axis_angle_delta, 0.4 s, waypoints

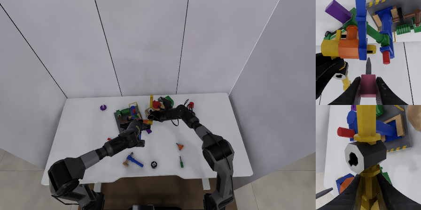R 396 22 204, 22 74 -63, 20 -67 -71, 16. L 341 88 257, 74 -3 -67, 3 100 0, 17. Camera -105 -28 1071, 56 1 -83, 2 -100 -1

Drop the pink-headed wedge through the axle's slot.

right gripper: 0.0
left position: 0.1 0.0 -0.3; rotation: 0.95 0.24 0.22 0.5; gripper: 0.0
